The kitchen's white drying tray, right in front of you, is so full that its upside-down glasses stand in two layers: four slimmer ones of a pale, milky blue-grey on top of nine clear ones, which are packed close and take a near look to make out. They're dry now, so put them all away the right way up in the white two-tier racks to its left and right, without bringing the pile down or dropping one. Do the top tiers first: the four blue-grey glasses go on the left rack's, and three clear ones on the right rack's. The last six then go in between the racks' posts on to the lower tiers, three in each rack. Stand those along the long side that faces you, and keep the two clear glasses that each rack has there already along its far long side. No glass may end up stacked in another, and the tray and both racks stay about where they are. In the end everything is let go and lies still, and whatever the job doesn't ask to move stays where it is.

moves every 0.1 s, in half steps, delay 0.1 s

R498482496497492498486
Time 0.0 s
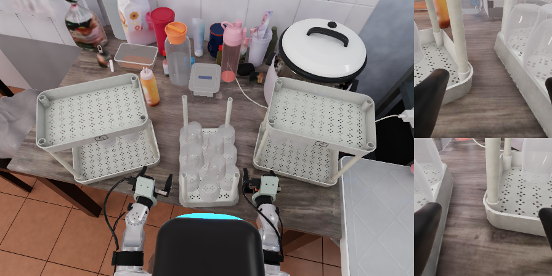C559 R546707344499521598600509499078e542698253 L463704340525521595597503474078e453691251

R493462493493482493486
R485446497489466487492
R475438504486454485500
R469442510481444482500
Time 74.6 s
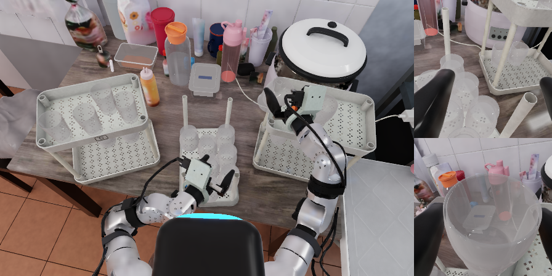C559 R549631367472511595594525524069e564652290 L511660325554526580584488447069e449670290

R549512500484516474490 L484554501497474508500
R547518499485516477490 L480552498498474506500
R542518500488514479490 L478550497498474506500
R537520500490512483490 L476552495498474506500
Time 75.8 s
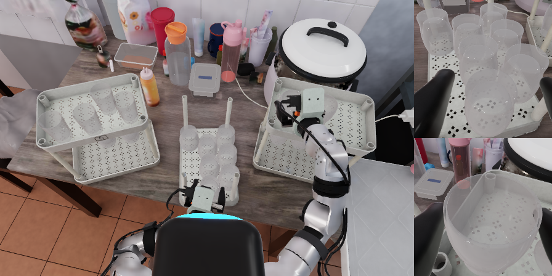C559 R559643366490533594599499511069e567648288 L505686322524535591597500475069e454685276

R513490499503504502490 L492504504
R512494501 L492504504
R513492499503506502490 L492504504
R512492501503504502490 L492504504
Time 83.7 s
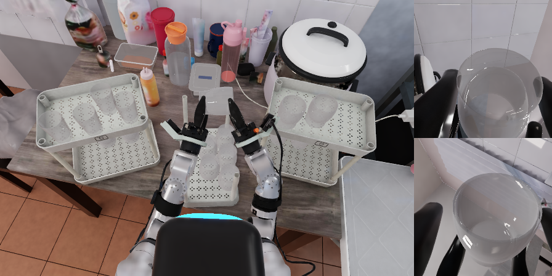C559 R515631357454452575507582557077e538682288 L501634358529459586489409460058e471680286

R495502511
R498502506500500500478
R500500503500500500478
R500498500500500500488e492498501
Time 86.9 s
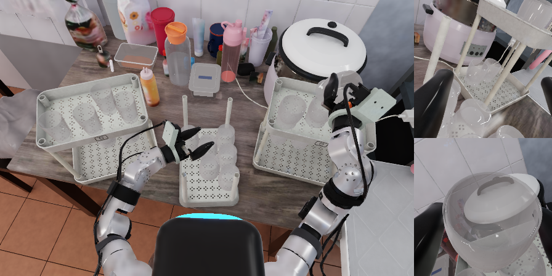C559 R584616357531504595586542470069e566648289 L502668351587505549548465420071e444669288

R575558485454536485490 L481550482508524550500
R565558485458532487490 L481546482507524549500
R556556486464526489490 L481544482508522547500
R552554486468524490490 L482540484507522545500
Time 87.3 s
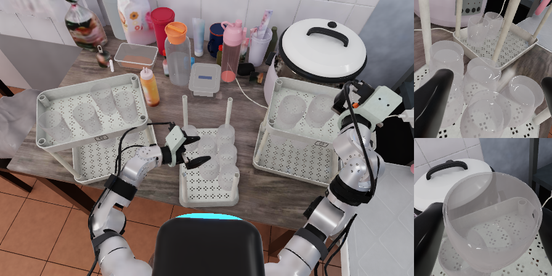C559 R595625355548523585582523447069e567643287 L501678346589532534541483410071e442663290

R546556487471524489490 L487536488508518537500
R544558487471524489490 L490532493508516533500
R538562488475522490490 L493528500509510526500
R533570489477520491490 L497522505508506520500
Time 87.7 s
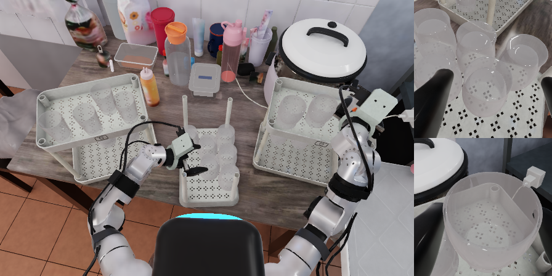C559 R601634353559533574576508436069e567643287 L500687342582552523530495405071e443660292

R521544491487514493490 L497508510506500509500
R513512492498508496490 L496494512
R510496493502506497490 L495486514505496496500
R510500493 L496484512503496495500
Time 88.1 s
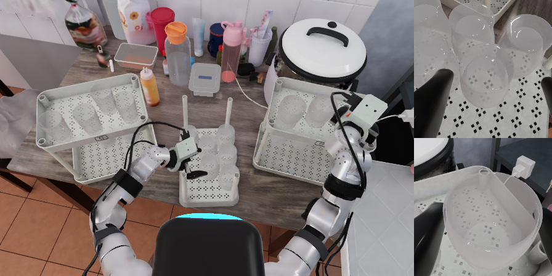C559 R603641353563537569574500432069e567646288 L500690341579558521527498404071e444660292

R513500492500506500490 L496484512503496495500
R512500494 L495484514503496495500
R510502493 L496484512503496495500
R509498494 L497488508
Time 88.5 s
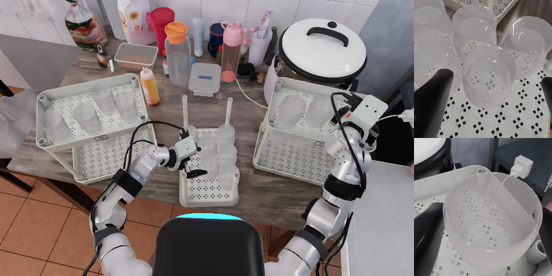C559 R603642353564537568573500431069e567647288 L500690342579557522528498404071e444660292

R505498496 L499494502
L499496502
hold
hold
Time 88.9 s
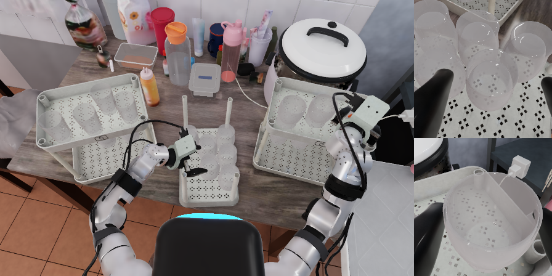C559 R604641352565536567572500430069e568647287 L500688343580556523528499404071e444660292

hold
R498508499 L511518505
R497518498 L525538510499500502500
R496524499 L531550512
R490524503 L527554510
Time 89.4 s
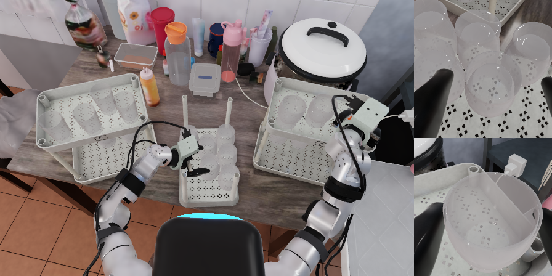C559 R605644351566536565570499429069e568649287 L503692344580555523528498404071e446661293

R489522505503496502490 L519542508
R492518504 L515536506
R495512504 L509528501
R495508504 L507520500
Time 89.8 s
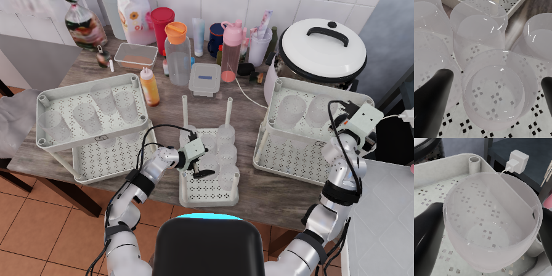C559 R605648351566536566571499429069e569653286 L506698346580556523529499404071e451664294

R493504503 L504512498
R493504503 L503512495
R493504503500498503514 L503508495499502502473
R495504504500498503510 L503508495499502502473
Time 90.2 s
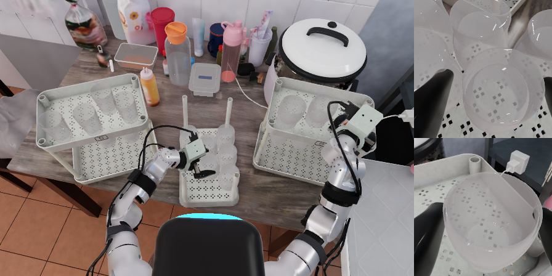C559 R605648351566535566571500429069e569653286 L507699346580556524529499404065e452665294

R495506504499498502507 L502508497499500502485
R495510504 L503508495498502503486
R496508502 L503508495498502503486
R497508500 L501508496499500502486
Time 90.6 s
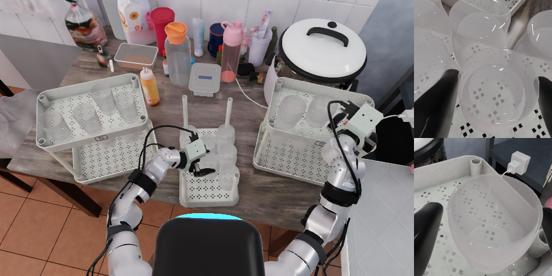C559 R604648352566535567571501430076e569653286 L507699346580556524529499404059e452665294

R491490491 L501492496
R484474484 L501476496
R476458478 L498464496495500497490
R475452477 L497454500495498489490
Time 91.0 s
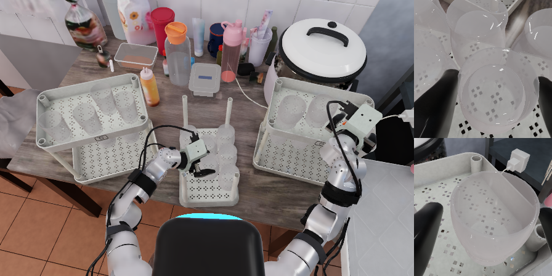C559 R603646350566537566571500430076e568653287 L506699345578558523529499404059e451664294

R476456478503498500500 L501442506497496480490
R478460479 L503440507499496477490
R473466490509492504500 L500442507497494476490
R466470503517488507500 L495444507496494475490
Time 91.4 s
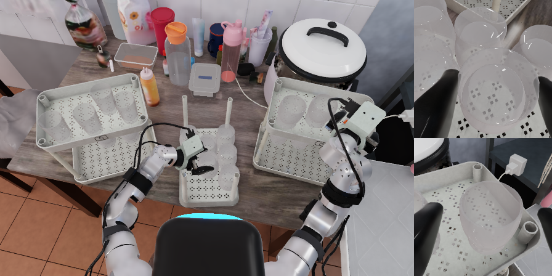C559 R598639347565536567572501430076e567651288 L505693345581554524532493406059e449663294

R453478518530482509500 L493446507494492474490
R445482529538478512500 L491444509494492471490
R433486536544474514500 L491440509494492467490
R428482535550472516500 L490438510494490464490
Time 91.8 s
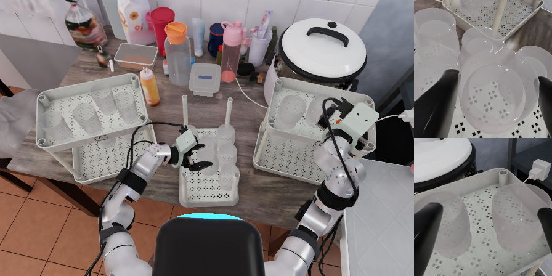C559 R590636350555528579578516440076e565655289 L503687346586544525536484408059e447662293

R420486526552472517500 L485434514492486460490
R417482517550472519500 L484428516490484456490
R413482502548470522500 L486420520488484447490
R413484492545470523500 L488416521489482443490
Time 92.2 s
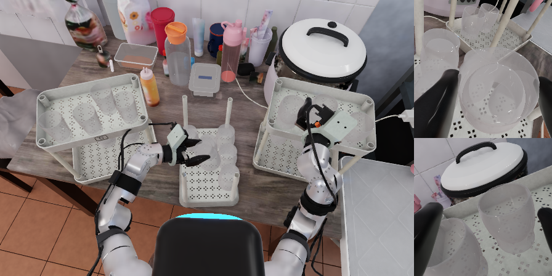C559 R574637356535509593584540464076e561667289 L501680348591528530538469413059e446664292

R415488481540470523500 L493414524490480439490
R420488475534470524500 L500412524490482439490
R430490474527470524500 L504408525491484437490
R433494474521470522500 L503410527491484437490
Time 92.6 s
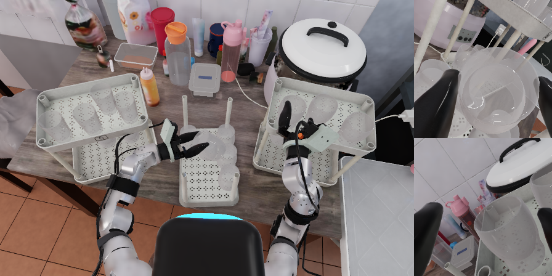C559 R559636353517493598581558490076e555677287 L501669352591502540536449421059e447667291

R434496475518470523500 L503412524489488436490
R430500474517466524500 L501408523490490434490
R424502475517460532500 L498410520489492436490
R420502475516456536500 L494408518489492436490
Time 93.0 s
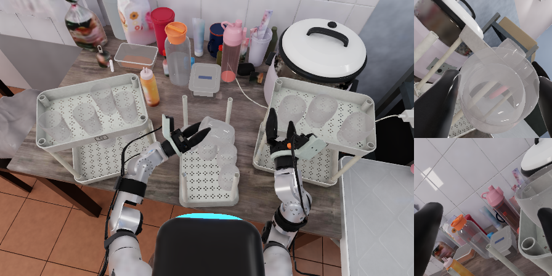C559 R547637349500484599571570511076e549683284 L503658356584475549520432430059e452670291

R417502478517452539500 L492410514489494436490
R418502481515450538500 L492408511489496436490
R420500487513452536500 L494416508492496443490
R422500496512454535500 L497422505493498448490e548510502
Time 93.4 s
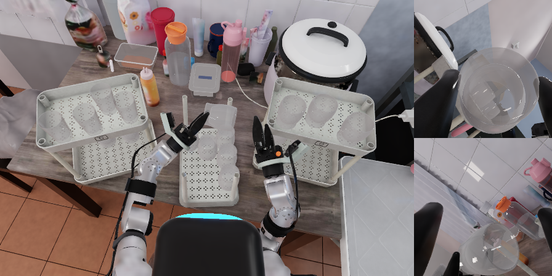C559 R534637346479472594546582535076e541688281 L503647359569454556497421438059e458673291

R431500507512462528500 L503436500497498459490
R442498515509470521500 L505448496500498468490
R465500512505484511500 L503464495503498485490
R479500505502492504500 L503472492506500492490
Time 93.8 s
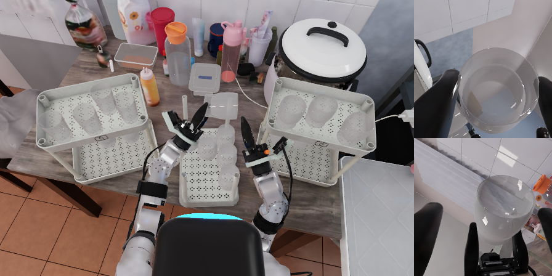C559 R524637347466461586523585548076e536689280 L504640361556444561481420443059e465675291

R487498501 L501474491508502496490
R488500499 L503474490508502496490
R488500499 L503476490508502496490
R488498499 L503476490508502496490
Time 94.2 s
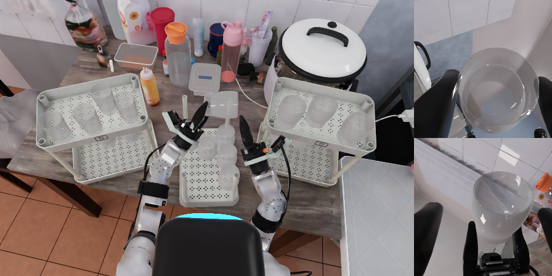C559 R523637347465460585521585548076e535689280 L504640361555443561480420443059e466675291

R491498499 L503482492505502496490
R496500499 L503488495
L502494497
hold
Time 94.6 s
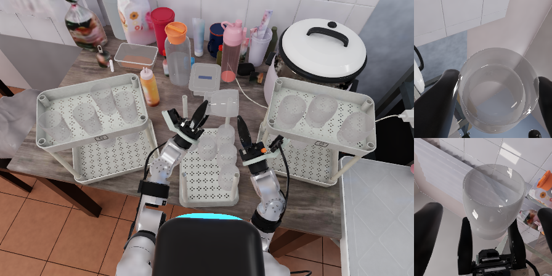C559 R522637347464460585521585549076e535689280 L504637360554441560479422441059e466674291

hold
hold
hold
R494492523500498497500
R487484545499498494500
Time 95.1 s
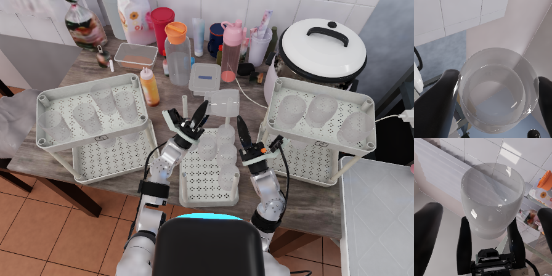C559 R522637348464460584521585549076e535689281 L504637359554440559478422441059e466674291

R482484556
R480492552
R483496537
R487496525
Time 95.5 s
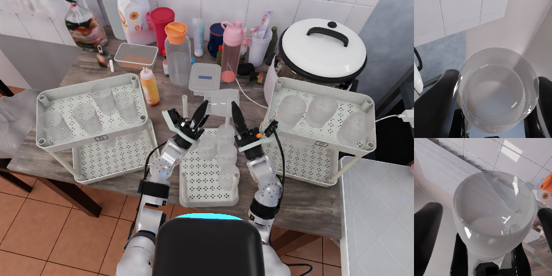C559 R519634356462461584522584549076e535684286 L504637360554440559478422441059e466674291

R492498514
R496496509
R498496503500500500479
R499496502500500500479
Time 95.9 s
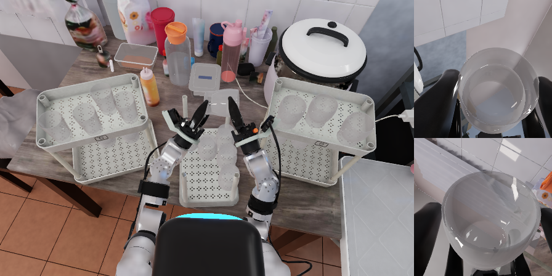C559 R517633359462462584522585548072e534683288 L504637360554440559478422441059e466674291

R500496500500500500488
R500498500500500500488
R500496500500500500488
L500500500500500500514
L500500500502500501514
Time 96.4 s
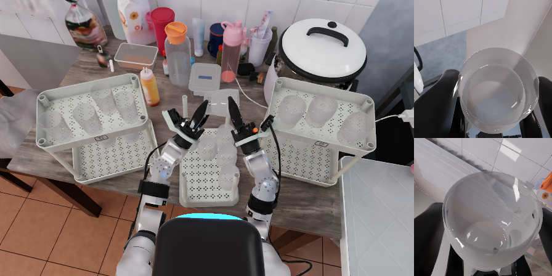C559 R517633359462462584522585548068e534682288 L504637360554440560478422441060e466674291

L502502501500500503510
R500494497 L502504501
R500494497 L500504503
R501496498 L500504503
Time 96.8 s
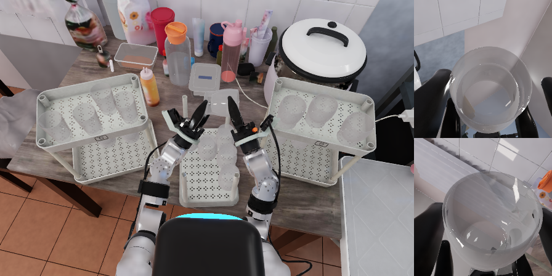C559 R517634359462463585523585547068e534682288 L504636359554440559478423441072e466674291

R501496498
R523492495 L489514492
R546490494 L477524481
R553494488498502496490 L471526475
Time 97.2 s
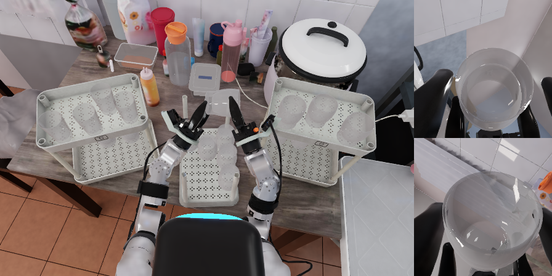C559 R519633359462463585523585548068e536682288 L503638359554441559479422441072e465675290

R545500485497504493490 L471520475
R536520477495506487490 L483516483503504507500
R534538473490510483490 L491514489504506515500
R536562467487514476490 L511518495503510527494
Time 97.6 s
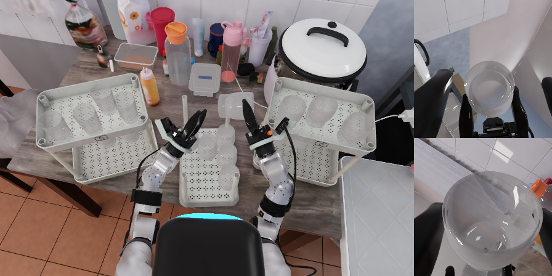C559 R527635356463467587530584544068e541683287 L499642355557442559482422441072e461678287

R536570460488516472490 L526524499500512537494
R540580457486518468490 L539530503499512546500
R542578459484518467490 L545536505498512550500e494466525
R546578464484520467490 L551544507500514554500
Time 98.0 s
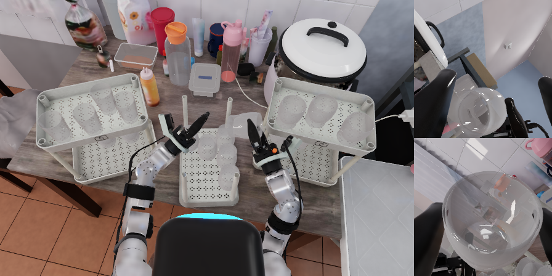C559 R533649350467482593548581533068e546689278 L504645355573457553496420440066e457674290

R550576467486522468490e517524446 L550548509502512556500
R557574475484524467490 L546554508507512556500
R564572479483524468490 L544556507509512556500
R571568487480526469490 L537564504515512555500
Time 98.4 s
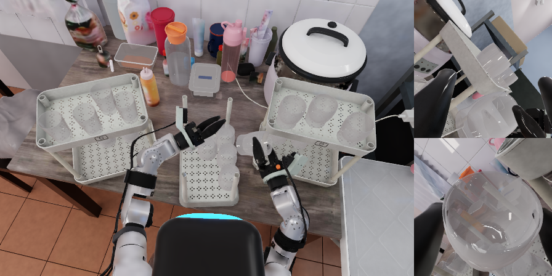C559 R541663344476497597567572518068e549693269 L514652356588483544518426436066e458666295

R576566490480526469490 L530568502519512553500
R582558495480528469490 L521570495525514547500
R590558498479530470490 L511568491531516542500
R596556503477532471490 L501566478536520536500
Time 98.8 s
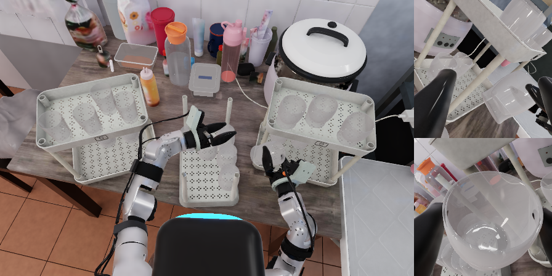C559 R553673343491511599581559501068e553693264 L519664355594507534532443425066e460660298

R602556502474534471490 L494560471538524532500
R608554501473534469490 L483556461540528526500
R609554499472536467490 L477554454541530522500
R612550499472536467490 L473548449539532518500
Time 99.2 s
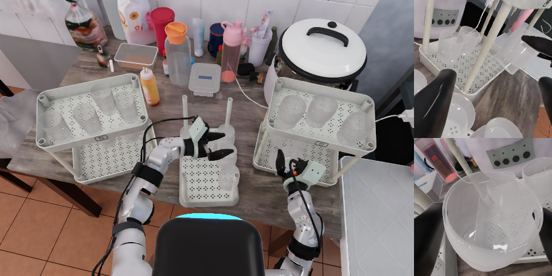C559 R568682344510526596588542479068e558691263 L518676349595520522528467410066e458663297

R613546500473538469490 L473540444537532514500
R613542500474536467490 L479532453532528510500
R612540499474536467490 L483528461527524507500
R598536501478532469490 L491522474521518505500
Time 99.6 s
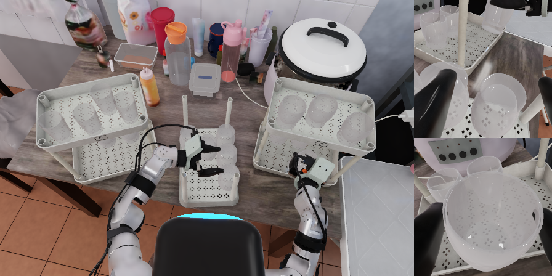C559 R584691345532537587589521459068e562688265 L514684339596527509512488401066e452667293

R586532503483528473490 L493522483517512504500
R573526505486522478490 L497518490512508504500
R563520508490518483490 L502518497509504504500
R545508503494512488490 L502510501
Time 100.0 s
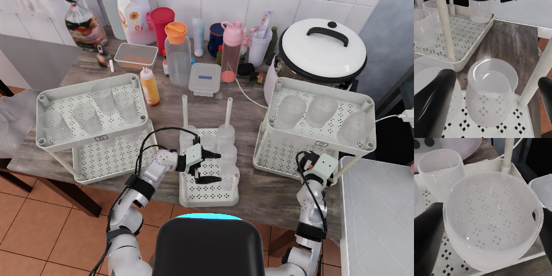C559 R595698348546541578585505447068e563685269 L513689335595530502503498400066e452668292

R533500494499510492490 L500502503
R524492490500508493490 L497496505
R523486492502508494490 L497496505
R521490491502506494490 L497496505
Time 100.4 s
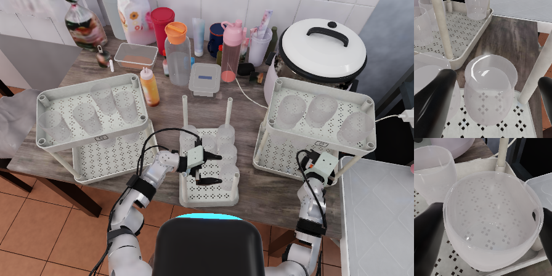C559 R597699349549542577584502446068e563684271 L514690335595532501502499400066e452669292

R521490491502506494490 L497496505
R519490491502506497490 L497496505
R515494493 L498496503
R508498496
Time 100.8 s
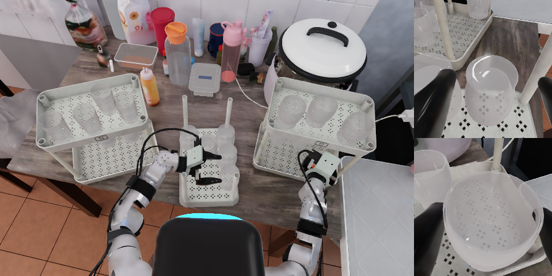C559 R599698348551540576583501444068e564684270 L513690335595531502502499400066e452669292

hold
hold
hold
R506502509 L512512501501498496500
R510506520500500497490 L523526502501494491500
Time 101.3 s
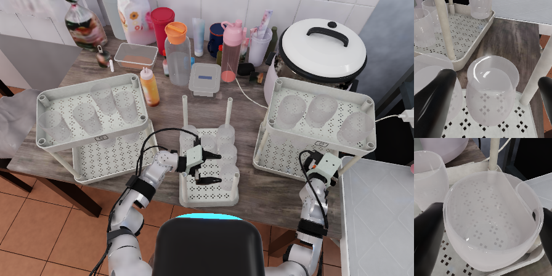C559 R600698348552540576582501443068e564684271 L514690335595530503503499400066e452669292

R511518525 L529534504501492491500
R508528523 L528536503501492491500
R506538516500500497490 L528534503502496494500
R500542514 L525532503
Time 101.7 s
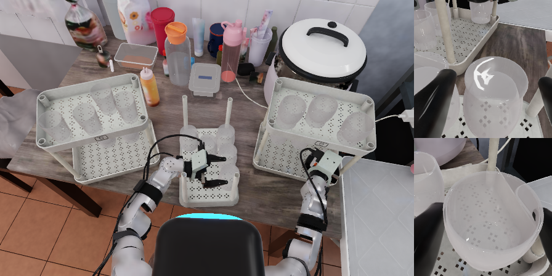C559 R602701351553539575582500442068e563682273 L519695335597524507507499400066e457673291

R496540512 L518526503
R496532509 L514520500
R494522508 L511512498
R491514509 L511508498
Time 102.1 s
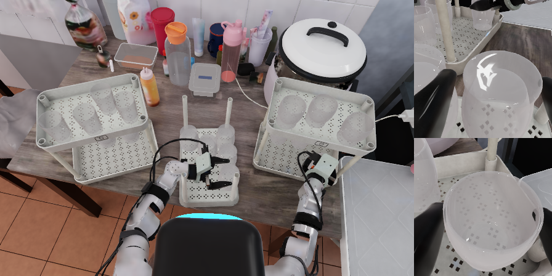C559 R603708351554539575581499442068e562683275 L522699336597523509509499400066e462674291

R491506509 L508504496
R491502509 L508504496
R490502507499498502514 L505502496500502503478
R490502507499498502510 L505502496500502503478
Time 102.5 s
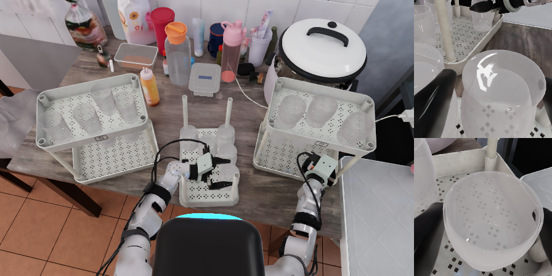C559 R603709352554539575581499442069e561683275 L522699336597523509509499400062e463673292

R491502506499498502507 L505500496500502503488
R490508503 L503502495502502501487
R492508501 L503502495502502501487
R494508501 L502500497
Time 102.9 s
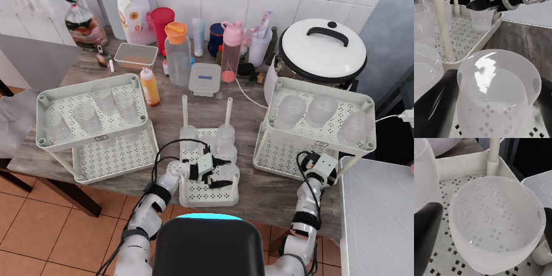C559 R603708353554538575582500442076e561683275 L523700336597524508509499400058e463673292

R487492488 L501490498
R480478476 L500478500
R473464469 L499462502498500496490
R473458466 L500448503497498488490
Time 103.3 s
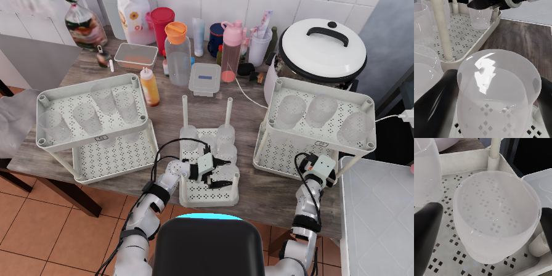C559 R601707350553539575582498443076e562684272 L522698336596526508508500400058e461673291

R473458466505498503500 L498440506494496481490
R473458469508498503500 L492438511492494477490
R462458480517496500500 L487440515493494475490
R451456490526494499500 L485442514493494473490
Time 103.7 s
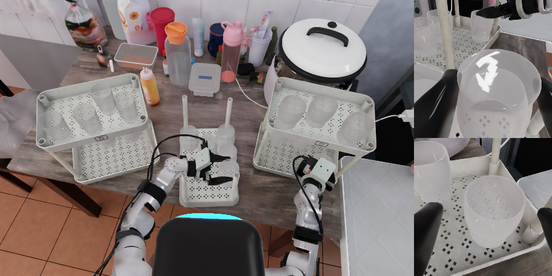C559 R596700345552537577583500444076e562687266 L521691337598519509510495401058e458673291

R437448499538492495500 L482442514493494473490
R425440505546492491500 L480442518491494471490
R418436508552490493500 L477440518492494470490
R418434505553488494500 L476440520492492470490
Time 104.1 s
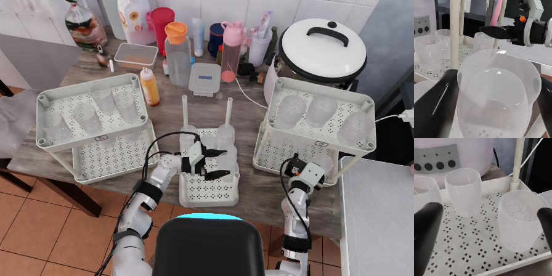C559 R583692345548518586586510449076e557692261 L518684339599506511512488401058e457673291

R417434500553484501500 L472436522492490467490
R417436495553480506500 L468434521491490464490
R420436487553474516500 L462424522490488459490
R424436483551470522500 L457418523488486455490
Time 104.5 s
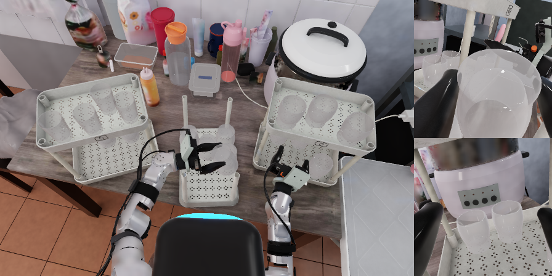C559 R568680346539491592590526465076e550695259 L514675342598490517514480403058e455673290

R427436478547464531500 L453412525486482451490
R429438476543460536500 L451408524486480451490
R431440476537456541500 L450408521485478452490
R433440474533454543500 L453406518484476454490
